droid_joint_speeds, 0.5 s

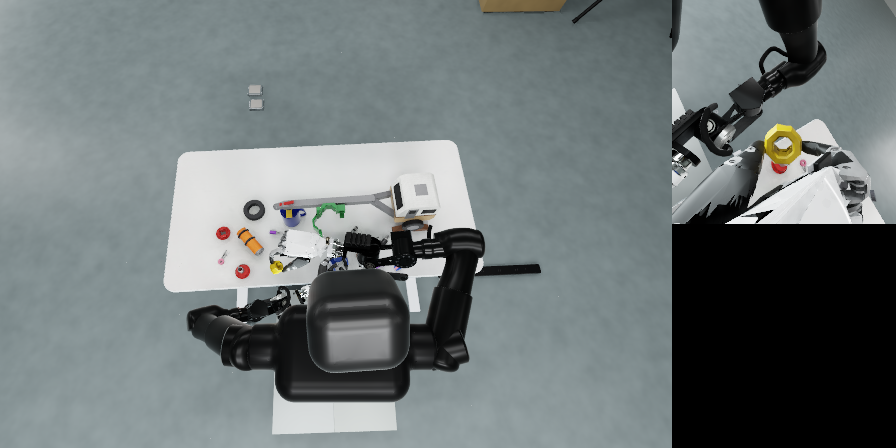R joints 88 -17 4 111 -67 -14 -6, 207 177 318, -44 70 -56, 45 72 53, 31, tips -17 117 199, -17 166 214, -29 117 165, -49 121 160, -70 124 156. L joints -16 26 -12 -100 -111 -14 23, 293 5 90, 94 -24 -23, -25 -97 -3, 32, tips 19 103 206, 21 166 209, 30 114 158, 51 119 153, 72 125 149. Camera 2 26 1207, 35 -1 -94, 0 -100 1

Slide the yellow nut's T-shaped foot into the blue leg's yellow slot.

[0.00, 0.00, 0.00, 0.00, 0.00, 0.00, 0.00, 1.00, 0.000, 0.000, 0.000, 0.000, 0.000, 0.000, 0.000, 0.000, 0.000, 0.000, 0.000, 0.000, 0.000, 0.000, 0.000, 0.01, -0.03, 0.01, 0.09, 0.01, 0.01, 0.06, 1.00, 0.000, 0.000, 0.000, 0.000, 0.000, 0.000, 0.000, 0.000, 0.000, 0.000, 0.000, 0.000, 0.000, 0.000, 0.000]
